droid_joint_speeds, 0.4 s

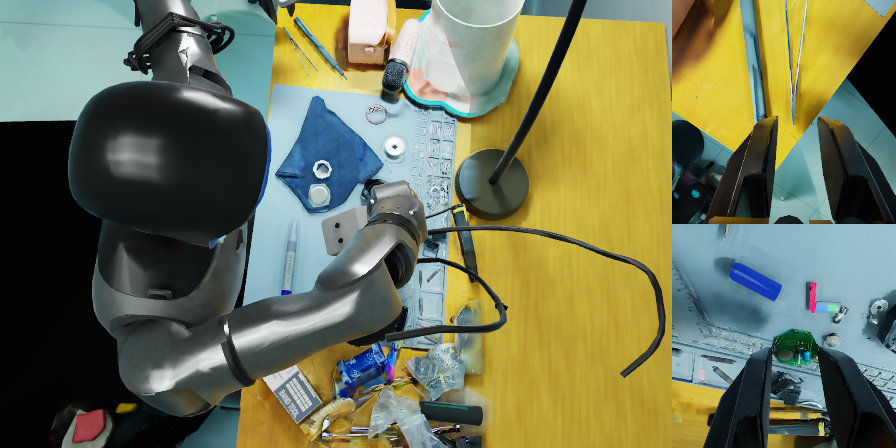R joints -121 0 125 22 12 -22 38, 232 70 42, 8 1 -100, -26 96 -1, 25. L joints 44 77 24 49 -30 -42 -73, 45 417 50, 20 -29 -94, -82 -57 0, 22. Camera 165 -155 915, -2 27 -96, 100 6 0

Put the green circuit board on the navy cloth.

[-0.05, 0.34, -0.23, 0.06, 0.17, 0.44, 0.15, 0.86, 0.00, 0.00, 0.00, 0.00, 0.00, 0.00, 0.00, 0.72]
